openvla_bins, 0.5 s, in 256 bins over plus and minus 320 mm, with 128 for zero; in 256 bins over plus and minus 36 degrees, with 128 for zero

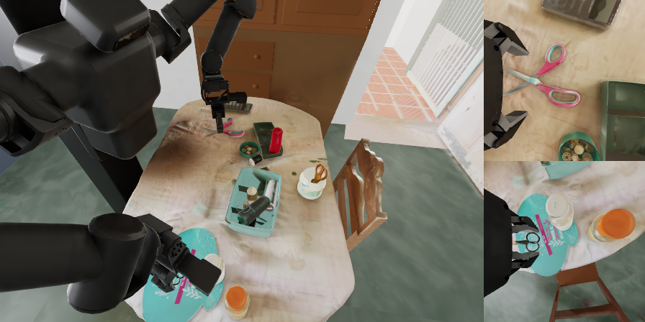R -162 284 572, -3 69 72, -49 62 -61, 45. L -106 -156 1065, -1 69 73, 19 71 -67, 106. Camera 695, 1 -69 -73

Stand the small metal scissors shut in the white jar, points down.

128 95 94 128 127 128 0 128 128 128 128 128 128 255
